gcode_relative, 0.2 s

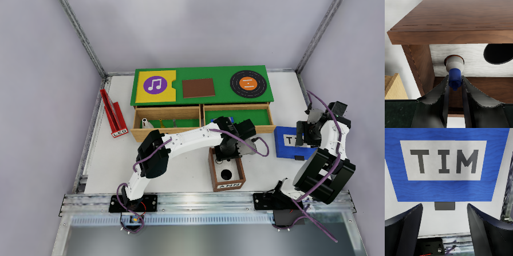R 219 -437 101, 33 -4 -94, -11 -99 0, 62. L 161 -68 105, 3 -16 -99, -100 -10 -1, 17. Camera -178 35 956, 50 1 -87, -1 -100 -2

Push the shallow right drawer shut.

T1 G91 G1 X-1.1 Y12.7 Z7.8 A0.3 B-2.7 C-1.6 S21.9
T2 G91 G1 X-2.1 Y5.8 Z-0.6 A1.5 B0.6 C0.0 S28.4
